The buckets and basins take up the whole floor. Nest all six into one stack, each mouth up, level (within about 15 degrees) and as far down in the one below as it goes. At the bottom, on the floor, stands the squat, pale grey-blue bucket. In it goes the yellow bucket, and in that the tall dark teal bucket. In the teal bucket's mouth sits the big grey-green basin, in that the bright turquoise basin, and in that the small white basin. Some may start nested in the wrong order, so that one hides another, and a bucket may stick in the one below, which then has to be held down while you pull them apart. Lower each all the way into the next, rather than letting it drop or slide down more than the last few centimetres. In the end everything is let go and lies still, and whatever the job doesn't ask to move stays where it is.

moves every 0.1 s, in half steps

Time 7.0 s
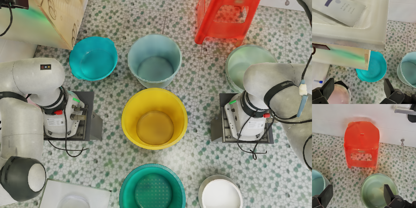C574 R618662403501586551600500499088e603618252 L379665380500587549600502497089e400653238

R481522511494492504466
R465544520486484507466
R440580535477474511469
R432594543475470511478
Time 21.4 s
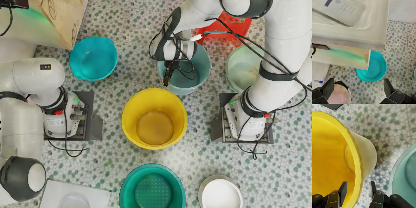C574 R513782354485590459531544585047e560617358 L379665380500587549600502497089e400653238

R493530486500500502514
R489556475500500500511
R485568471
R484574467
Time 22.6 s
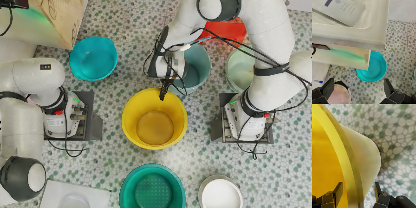C574 R508805343485590459531544585059e551640369 L379665380500587549600502497089e400653238

hold
hold
R500500500498500500460 L500500500500500500469
R500500500498500500460 L500500500500500500469
R500500502500500500460 L500500500500500500473
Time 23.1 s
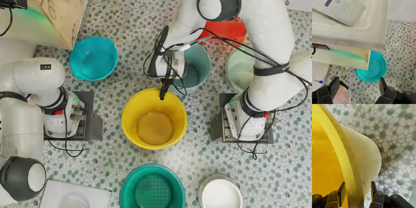C574 R508805343485590459531544584042e551640369 L379665380500587549600502497070e400653238

R502500502500498500460 L500500500500500500483
R502500498500500500462 L500500500500500500494
R500500498500500500472
R500500502500500500478
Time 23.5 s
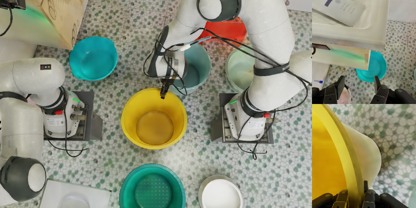C574 R508805342485590459530544584022e551640369 L379665380500587549600502497058e400653238

R498500502500500500478
R498500502500500500478
hold
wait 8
Le516498503
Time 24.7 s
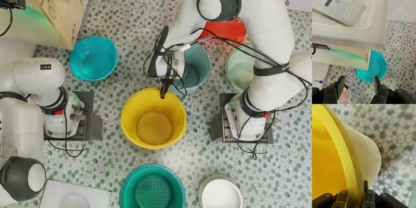C574 R508805343485590459530544585021e551639369 L379665380500587549600502497058e400653238

R502492500 Le518498503
R502482500
R502458500 L528504499496512498500
R502438500 L560508499494524496500
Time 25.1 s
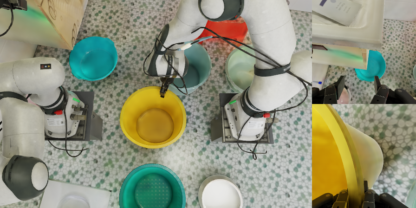C574 R508801344485590460531543585021e552634366 L382666380503588548600501491058e400652238

R498402502 L598512493490538495500
R496378502 L617514486488544495500
R495364512 L631520477484546495500e423470510
R499368516 L630522473484546497500e429460518
